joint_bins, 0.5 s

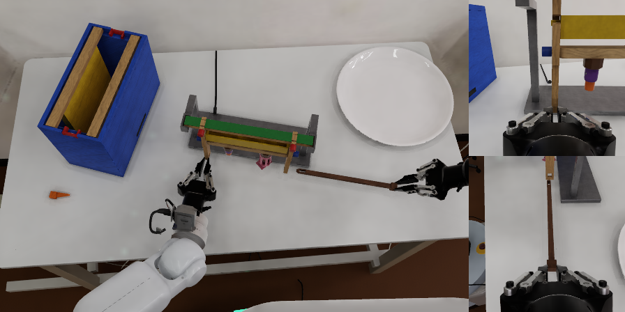R joints -25 32 -22 53 24 13 -70, 473 -376 57, 13 62 -77, 98 -21 0, 16. L joints 46 -60 31 -86 -40 -6 -35, 555 87 48, 92 -19 -34, -20 -98 1, 10. Camera 108 26 1081, 40 -1 -91, -2 -100 0

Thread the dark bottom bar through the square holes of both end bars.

127 132 128 126 129 132 131 0 128 128 128 128 128 128 128 0
